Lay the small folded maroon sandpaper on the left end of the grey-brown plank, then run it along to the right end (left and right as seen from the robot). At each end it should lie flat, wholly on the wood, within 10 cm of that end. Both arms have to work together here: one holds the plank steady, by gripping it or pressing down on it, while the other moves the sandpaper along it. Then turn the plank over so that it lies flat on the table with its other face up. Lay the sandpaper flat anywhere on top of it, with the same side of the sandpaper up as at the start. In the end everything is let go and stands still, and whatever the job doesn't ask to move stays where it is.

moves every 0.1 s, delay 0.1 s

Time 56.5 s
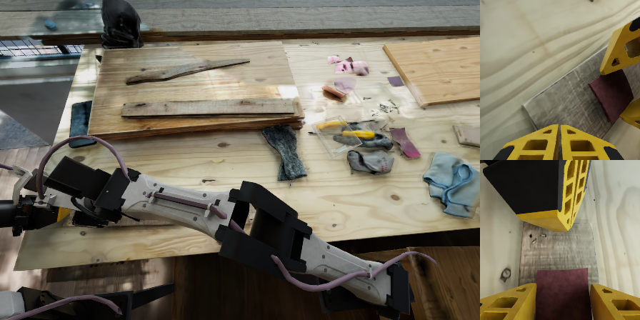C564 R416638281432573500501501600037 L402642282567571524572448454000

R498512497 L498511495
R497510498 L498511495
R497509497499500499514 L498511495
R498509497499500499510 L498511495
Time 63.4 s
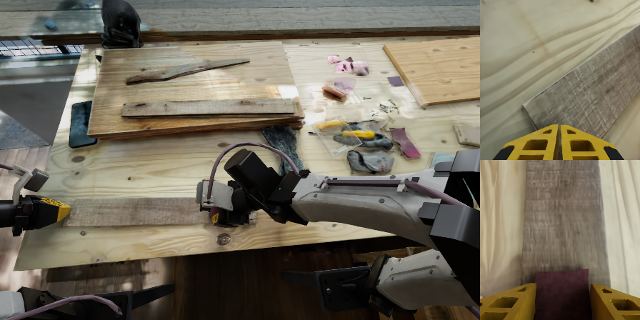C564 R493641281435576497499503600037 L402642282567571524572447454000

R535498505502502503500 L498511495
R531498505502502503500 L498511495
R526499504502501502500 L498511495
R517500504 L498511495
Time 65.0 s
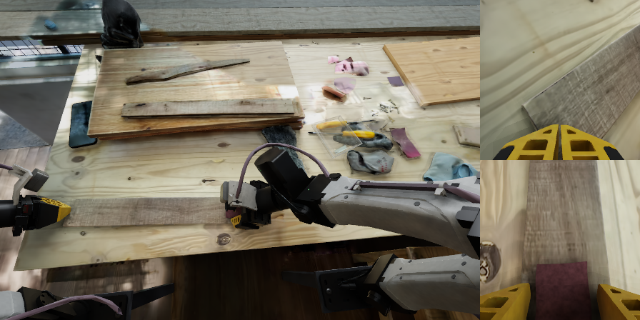C564 R504641282431573497499503600047 L402642282567571524572447454000

R501499503 L498511495
L498511495
L498511495
L498511495
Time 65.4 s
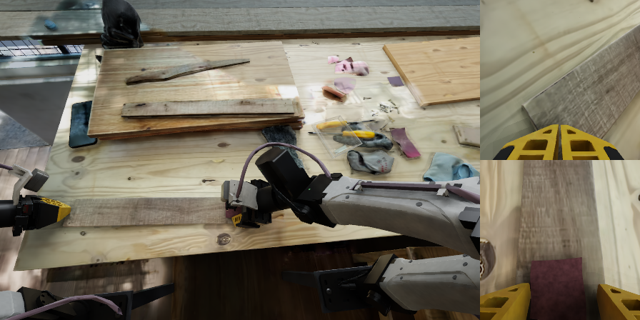C564 R505641282432573499500502600047 L402642282567571524572447454000

L498511495
L498511495
L498511495
L498511495
L498511495
L498511495
L498511495
R499501500 L498511495
R500503500 L498511495
R500503500500500501495 L498511495
R501504499499500500495 L498511495
R500504498499500500492 L498511495
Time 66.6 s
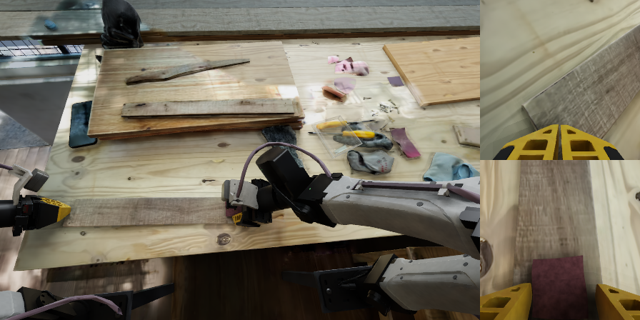C564 R505641283432574500501501600042 L402642282567571524572447454000

R500504496499499501492 L498511495
R500504496498499501492 L498511495
R500504495498499501492 L498511495
R499504495498499500495 L498511495
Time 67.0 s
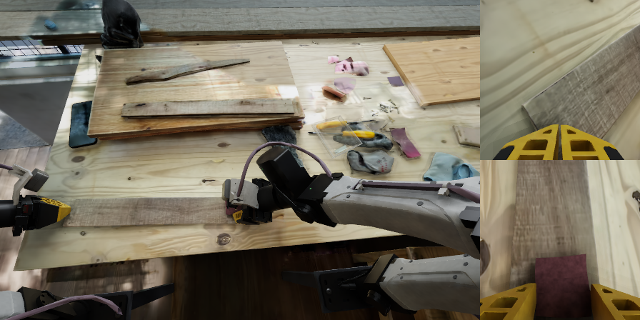C564 R505641283432573500501501600037 L402642282567571524572447454000

R500504496499499500495 L498511495
R500491496499499500506 L498511495
R500478496 L498511495
R493463508 L498511495
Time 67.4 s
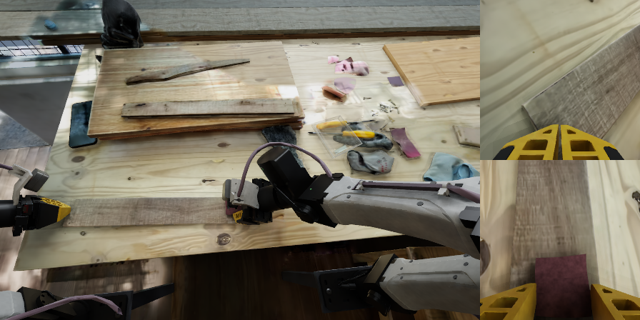C564 R506641283433574500501502600037 L402642282567571524572447454000

R482450523503499504500 L498511495
R465445549508498509500 L496498494
R455446565510498512500 L493486493
R456463563508497511500 L495473493502504504500
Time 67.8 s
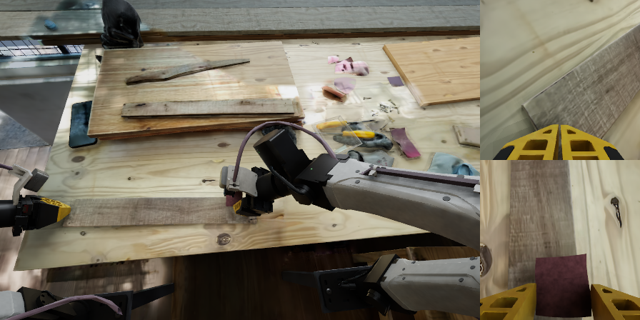C564 R502631294435576501505502600037 L402641281568570521571445455000

R462476553506495509500 L497464496506507506500
R470491534504494508500 L509466499512512511540
R476499523504494508500 L521473502516518513540
R481504511503495507500 L537483501516523513540
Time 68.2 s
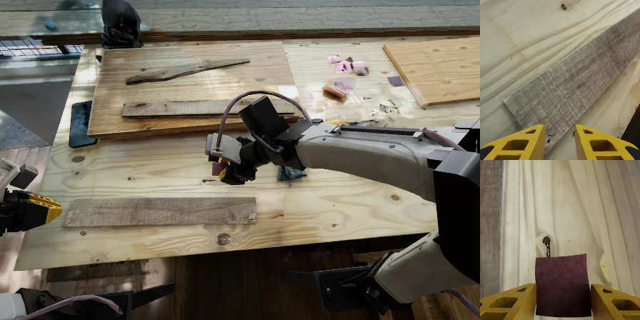C564 R496633306435576503505501600037 L403632281566572520569451447030

R483503508502495507500 L547492497515525511540
R485498506502496507500 L549497496516525511540
R486496504501496506500 L549499496516525511524
R487494503501496506500 L549499496516525511509
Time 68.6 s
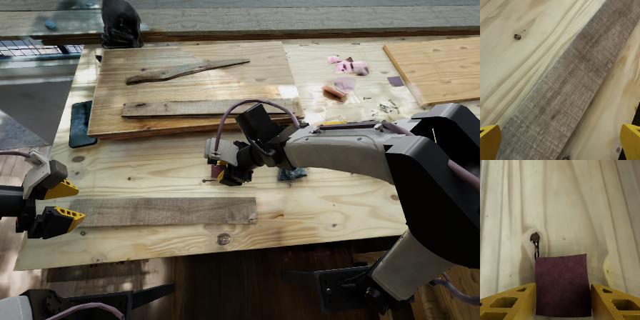C564 R495641308435576502504501600037 L419628282561577515556470423089

R487494503500496506500 L549499496515524511500
R487493504500496506500 L548500495514523510500
R486492504501496506500 L547501495512522510500
R486492504501496505500 L544503495511520510500
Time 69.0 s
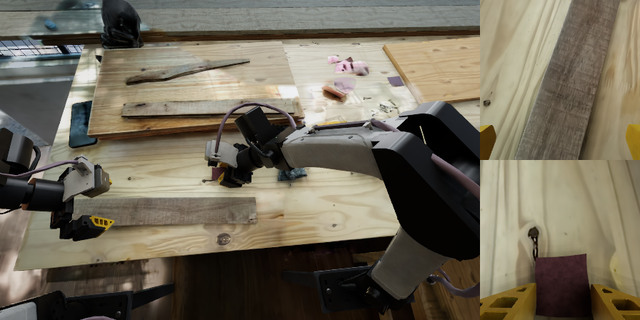C564 R495643308435576500504503600037 L439626284556582511526495404093

R488492504501496505500 L541505495511518510500
R489492503501497504526 L533513495509514509500
R489492502501497504526 L526520495507511509500
R490492503501497504514 L512527494503505507500
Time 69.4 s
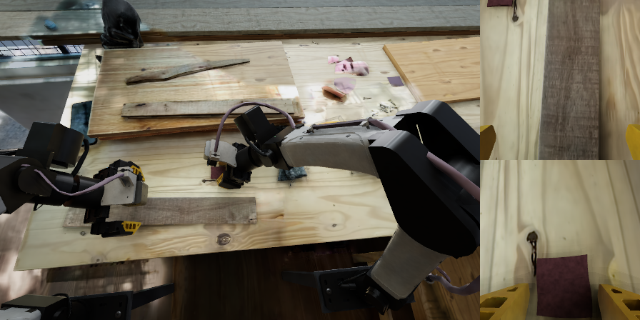C564 R494643308435576499503503600055 L453627284552585511506509401093

R490492504501498503500 L502532493500501505500
R492486503503498504500 L496530492498499503500
R494480502504498505500 L496525492498499502500
R500469501506500506500 L497515493
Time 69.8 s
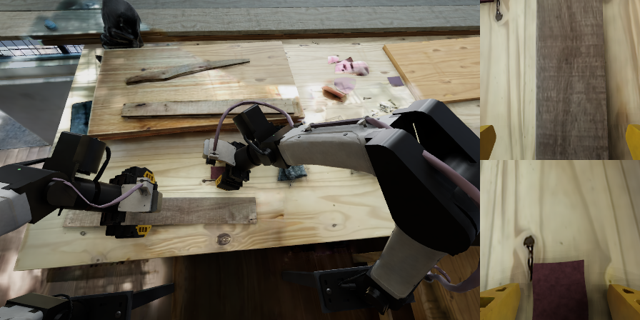C564 R493643309434575499502503600062 L455635284548587511502512401093

R505457501508501508500 L497510493
R510448500509502509500 L498507494
R513446503510503510500 L498507495
R512457502508502508500 L498507495
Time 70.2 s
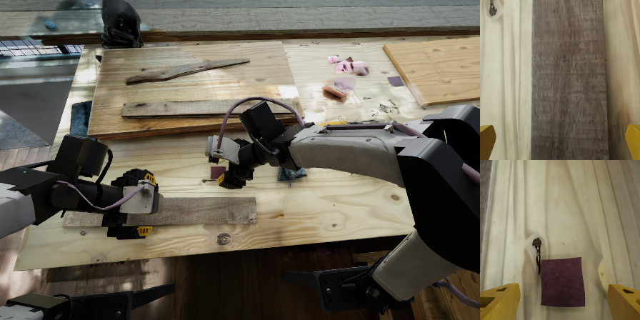C564 R495635308431573504503498600062 L455636284548587511502512401093

R510467500506501506500 L498507494
R505477498504500505500 L498505495
R502482497503499504500 L499502498
R501485497502499504500
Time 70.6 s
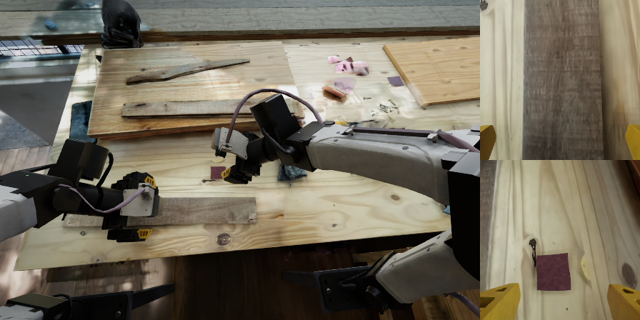C564 R498629309429570509506494600062 L454638282548587510502511401093

R500485497503499504500
R500485497502499504500
R500484497503499504500
R499485499503499504500
R499490499
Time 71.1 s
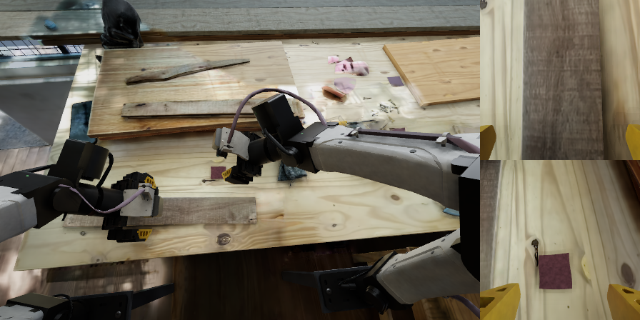C564 R498627309428569509506493600062 L454638282548587510502511401093

R500497499
hold
hold
hold
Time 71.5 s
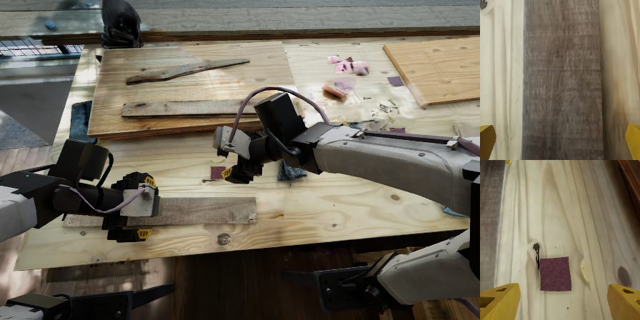C564 R498626309427567510506492600062 L454638282548587510502511401093

hold
L499506499497500500500
L499512498495500501500
L499515497493500501500
L499515498493500501500
L500512500494500501500
L500510502495500501500
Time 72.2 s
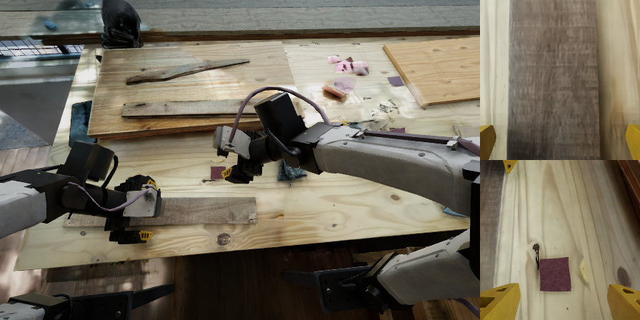C564 R498626309427567510505492600062 L454642281547588505502504400093

L500507503496500501500
L501505506497500501500
L501503507
L501503506
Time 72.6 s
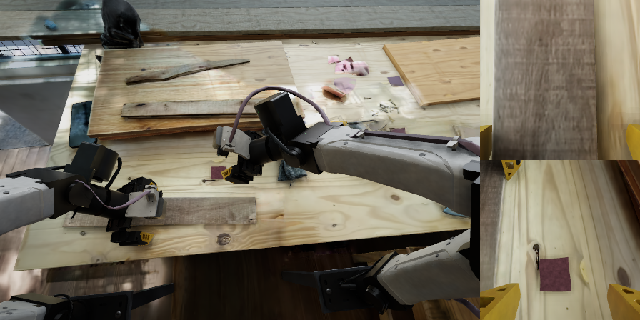C564 R498626309427567510505492600062 L454645281546589501502500400093

L500503504499500500460
L500503504499500501460
L499503502498500501480
L499503501498500501483
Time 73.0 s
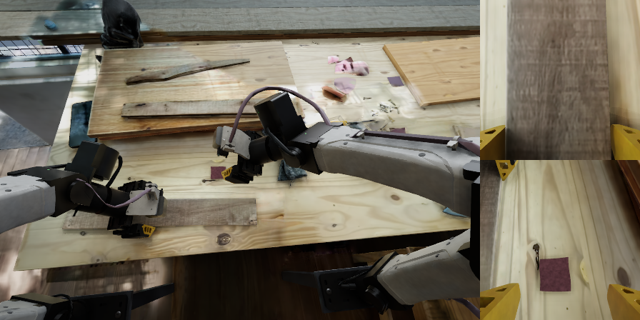C564 R498626309427567510505492600062 L454645281546589502502501400070

L499503502498500501483
L499503502498500501483
R499491498494501501532 L499494501
R499482496489502501532 L499486501
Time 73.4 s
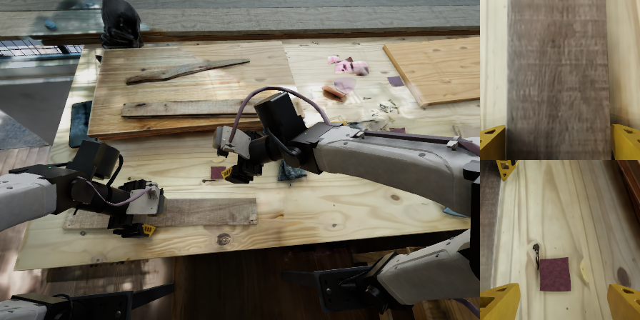C564 R499626308427568509505493600079 L454644282546589501502500400070

R496466493481503504515 L501466504503500500490
R490448495478505508500 L503448509508501499490
R488437494474506510500 L508437517521504496490
R488435491471507511500 L514435521529506493490
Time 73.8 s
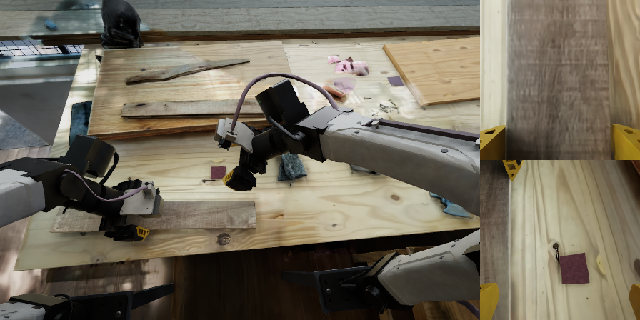C564 R499616305427568496510516598093 L454634281545589502502501400070

R488436490469507511500 L516443516532508492490
R489437488468507511500 L516449513532509492490
R489436488467507511500 L516454511533509492490
R490437487467506510500 L515460505531510492490
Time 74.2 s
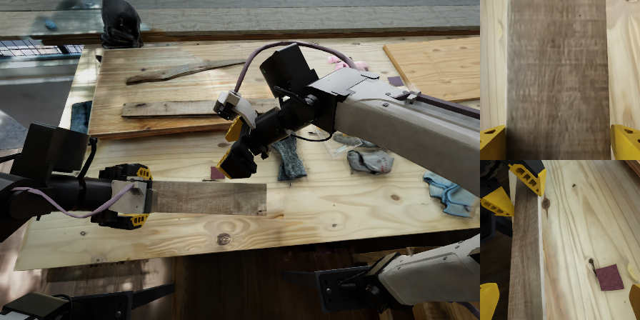C564 R498598302421558482515547587093 L459617287552580530496537407070

R490437486466506510500 L515464501529510493490
R491438487465506510500 L515464501529511493490
R492440487465506509500 L516463501530511493490
R493441487465505508500 L516463500530511493490
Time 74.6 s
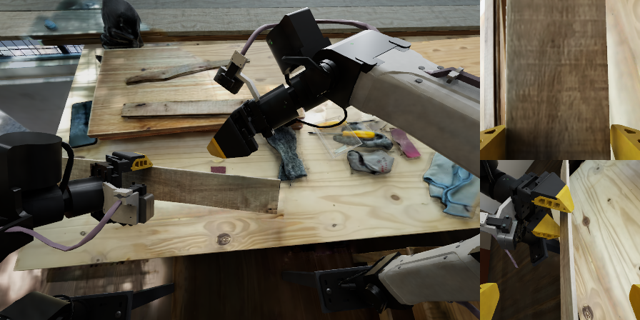C564 R496581298414543472515573567093 L463605289560562550493567426070

R494447487468504506500 L516463499529511493490
R495452488471504506500 L516463499529511494490
R497462490477503504500 L516464499529511494490
R498469491482502503500 L516465498530512495490
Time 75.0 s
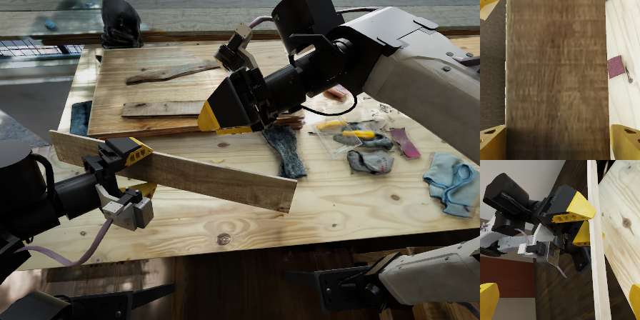C564 R494569296411531467513588547093 L467593291568540561494587450070

R498479494488500502500 L515466497530511495490
R498486497493500501500 L515466497530511496490
R498489498496499501500 L514466497529511496490
R498490499 L514469498528511496490
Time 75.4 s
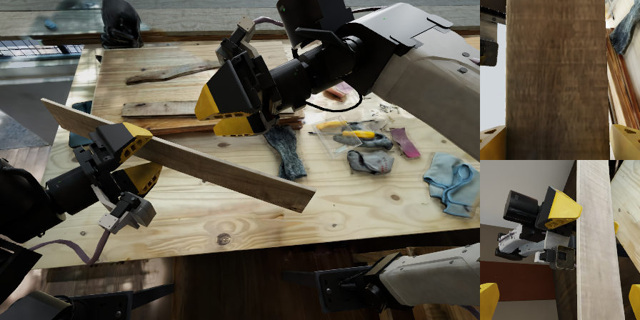C564 R494566294410526465513592536093 L471580293576511564498599485070

R498490499 L514473498527510497490
R498492499 L514475498525510497490
R498495500 L512479498522508498490
R498499500 L511483497519507499490
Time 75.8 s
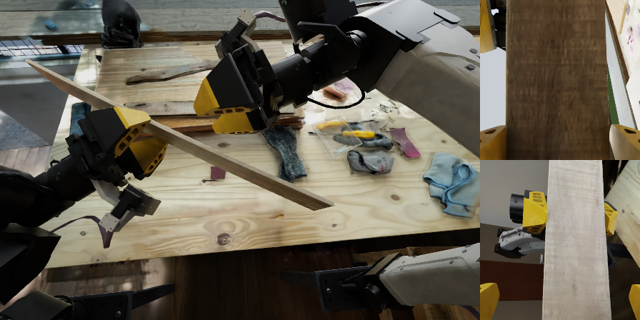C564 R494563294410524465511593536093 L476567294582483555505597522070

L508487497514506500490
R499503501 L506489497511505500490
R499503502 L504490497507503500490
R499503502 L501490497505501499490
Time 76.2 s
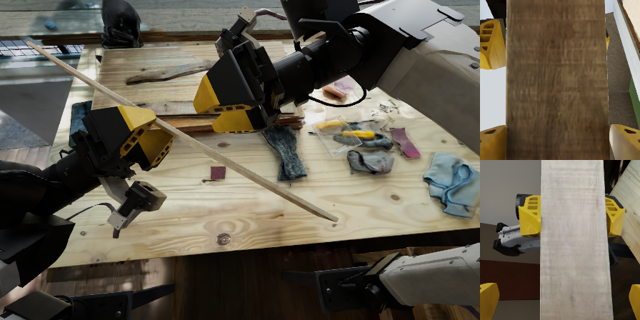C564 R494562294410524465511593535093 L478566294584478549507595531070

R499503502 L500489498505500499490
R499502501 L500489498505500499490
L500491498504500499490
L500490498504500499490
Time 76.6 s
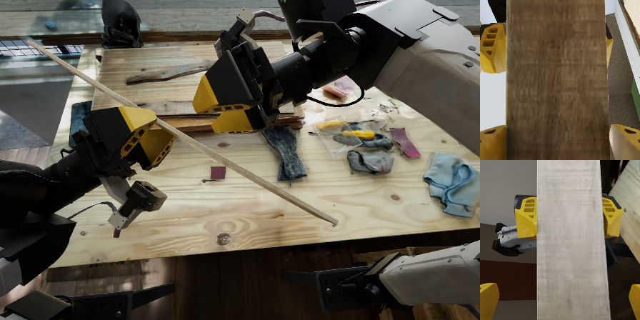C564 R494563295410524465511593534093 L478566294584477548507594532070

L500491498503500499490
L500492499
L500492499
L499492499
L499493499
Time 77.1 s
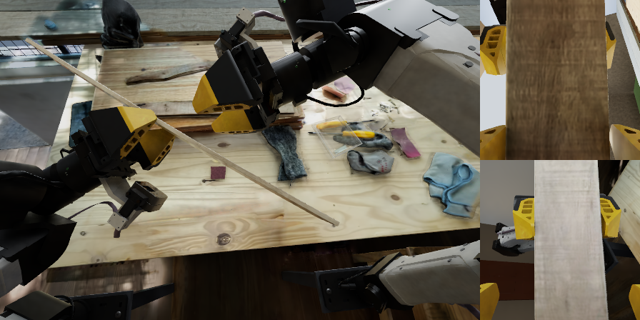C564 R494563295410524465511593535093 L479565293585476548508594533070

L499495499
L499496499
L500498500
hold
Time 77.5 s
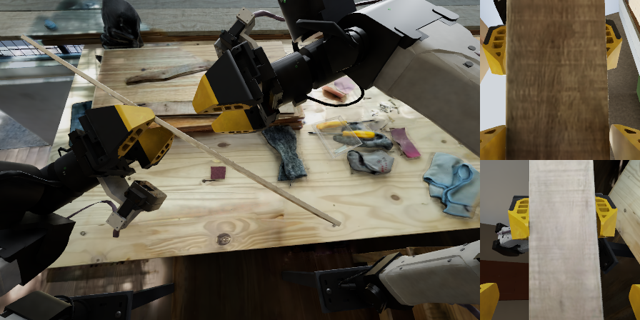C564 R494563295410524465511593535093 L479564293584475547508593535070

hold
hold
R495502497500498500500
R489504494500496500500
R486505492500495499500
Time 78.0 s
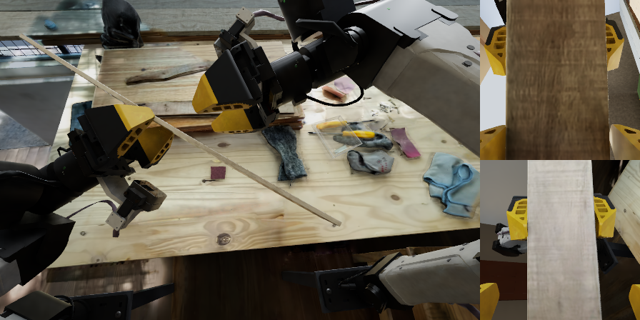C564 R493563295410524464511593534093 L479564293584475547508593535070

R485504490500495499500
R489502492500496500500
R491502493500496500500
R494501496
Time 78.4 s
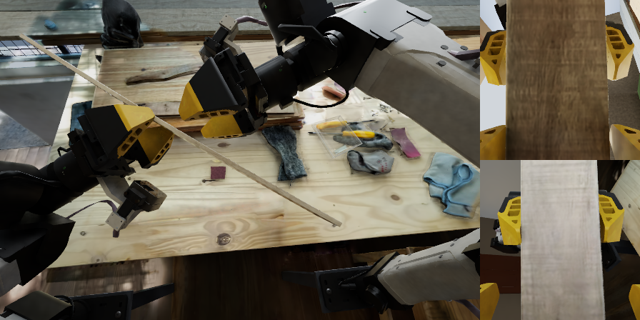C564 R490564293412524460511594534093 L479564293584475547508593535070

R496501496
R497500496
R498499495
R498499495
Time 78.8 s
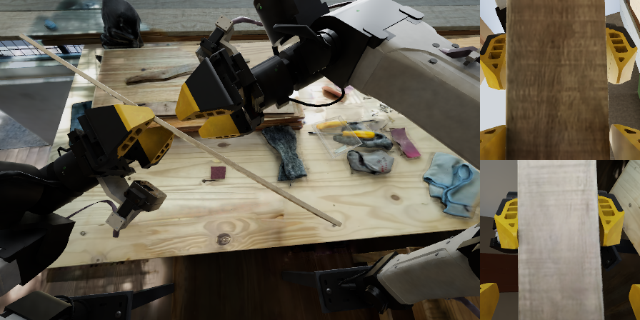C564 R489565293412525459511594534093 L479564293584475547508593535070

R498500495
R498500496
R499500498
hold
hold
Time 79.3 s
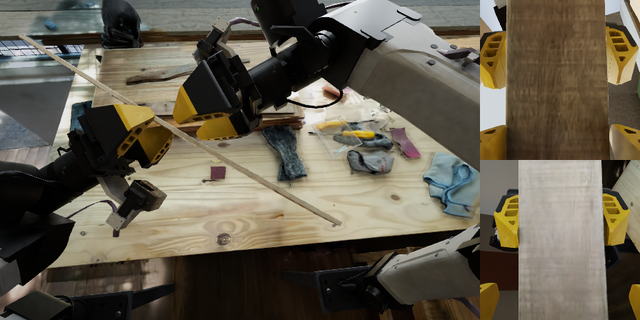C564 R488565292413525458510593534093 L479563293584475548508593535070

hold
R498500498
R495501497500499500500
R494502496500498500500
R493503497499498499500
R493503498
R493502498499498499500
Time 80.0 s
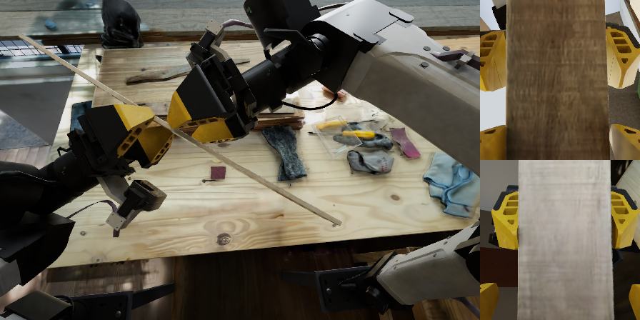C564 R486565290414525456509593535093 L479563293584475548508593535070

R495501499
R497501501
R499501501500500500460
R500500501500500500460
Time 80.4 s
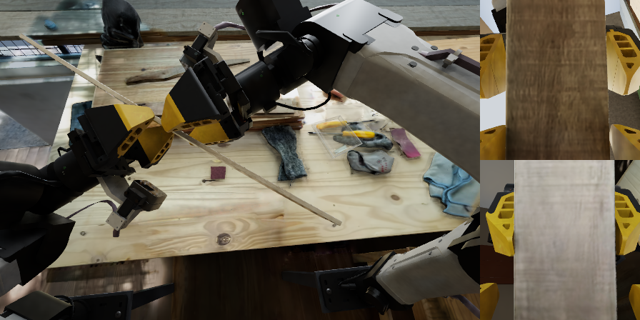C564 R485566290414525455509593535073 L479563293584474547508593535070

R500500501500500500480
R500499500500500500483
R500499500499500500483
R500499500499500500483
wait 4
L500501500500500501525
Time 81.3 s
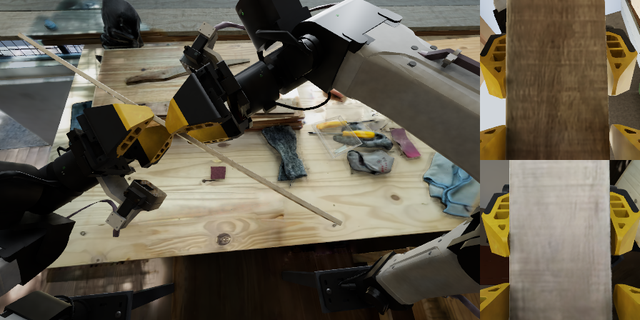C564 R485566290414525455509593535070 L479563293584474547509593536070

L500501500500500501525
L500500500500500501517
hold
R501498500 L499498499
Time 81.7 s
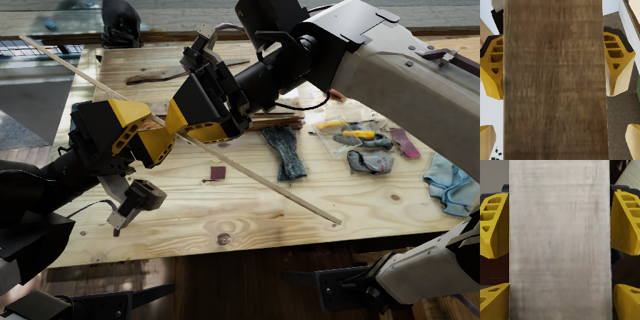C564 R485566290415525454509594534070 L479564293584475548508594534093

L499498498
L493501495501499500500
L487502492502497499500
L474509485503493499500
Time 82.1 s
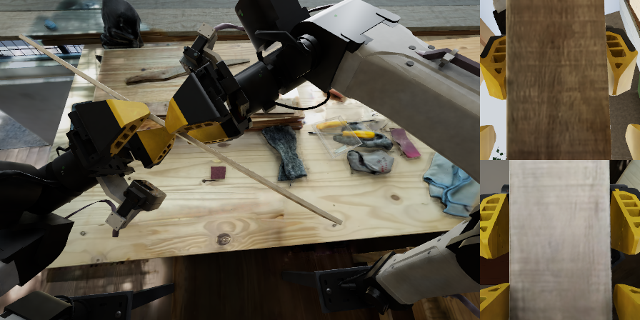C564 R485566290415525454509594534070 L478562292584474547508593536093

L463520481502489499500
L459516482502486500500
L460507486502486500500
L463486497501486500500
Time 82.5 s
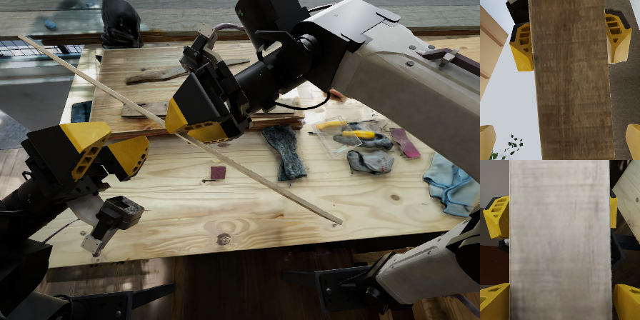C564 R485566290415525454509594533070 L467562286577469555505590543093

L466472507498486500500
R500509500506500498490 L467466512499486500500
R499518500510500496490 L465465513503485500500
R497535501519500493490 L471482511501488500500
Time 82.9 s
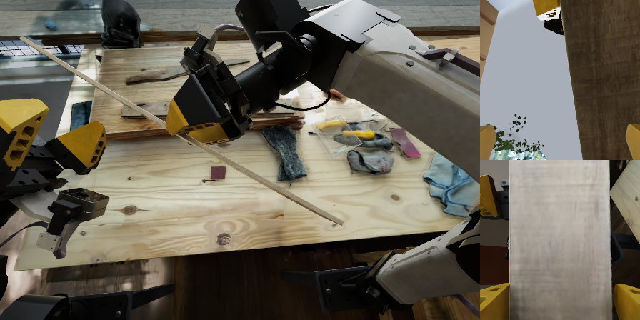C564 R485566290415526455510593535070 L455553288567469568497590543093

R496548500525500490490 L477496510499491500500
R495562498528500487490 L486501506499495500500
R496566499531500485490 L493502504
R495563498533498485490 L497502502
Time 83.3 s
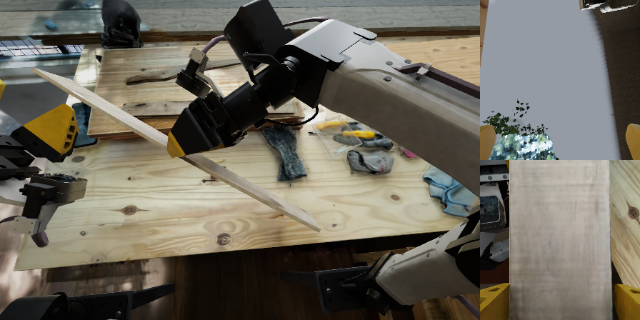C564 R483580289419543461518583553070 L449549291559468574493590544093

R494559498535496486490 L498502502
R490556498535493487490 L498502502
R489557497534491487490 L498502502
R485558498532489487490 L498502502
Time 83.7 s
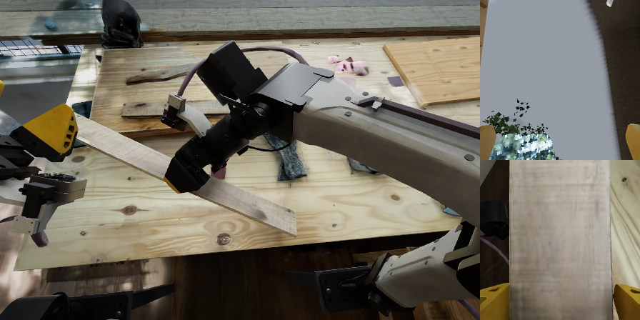C564 R477597286428564474521556581070 L448550291559468574493590544093

R483565497530488485490 L499502501
R482569497529486483490
R482568497529485483490
R481564499529485486490
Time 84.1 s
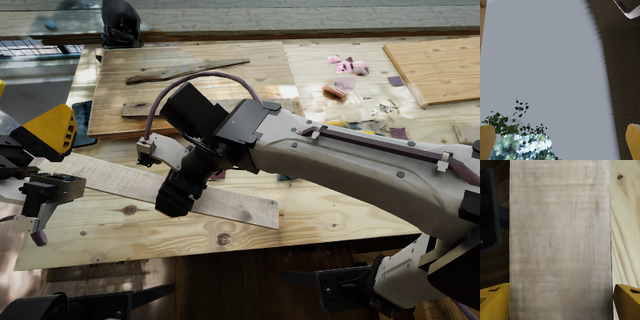C564 R470616282442579482511530595070 L448550291559469574492590543093

R479557502528486489490
R484549505523490492490
R490544507518493494490
R496536508513497496490
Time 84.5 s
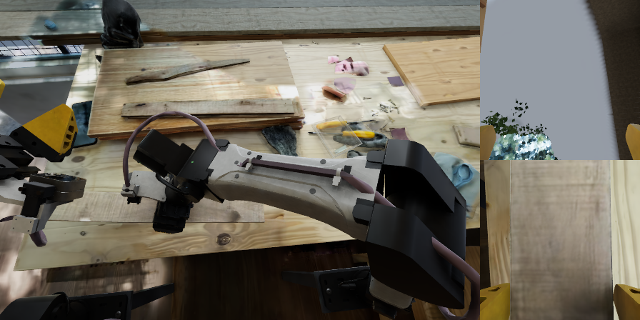C564 R464630280450586490500511599070 L448550291559469574493590543093

R502532507508499496490
R507531503505500495490
R509531500503500495490
R509529499503501495490
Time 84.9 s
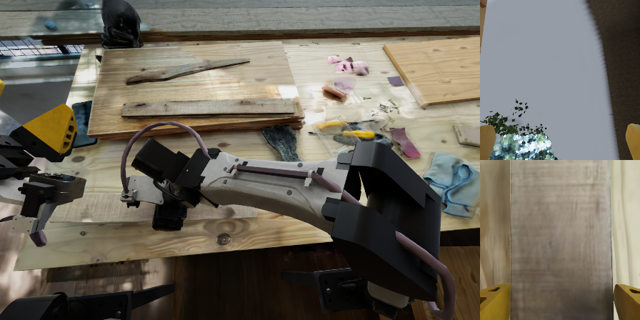C564 R461636282450586495497504600070 L448550291559469574493590543093

R509527499502501495490
R508523499502501495490
R508520499502501495490
R508518499502501496490
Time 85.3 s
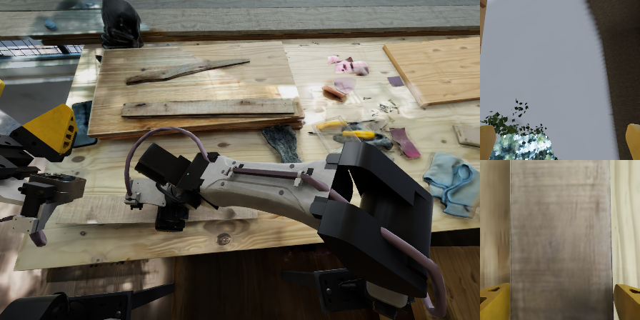C564 R462639282451587495497504600070 L448550291559469574493590543093

R508516499502501496490
R508516499502501496490
R508516499502501496490
R507514499502501496490
